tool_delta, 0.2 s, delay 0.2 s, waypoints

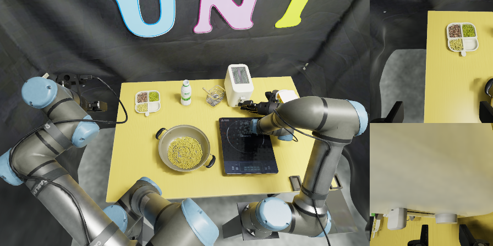R 341 1032 742, -74 49 47, 57 82 4, 40. L -355 671 464, -1 88 47, 100 -2 7, 88. Camera 1086, 0 86 52, 100 0 0

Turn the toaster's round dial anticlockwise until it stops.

R503501504500499499501
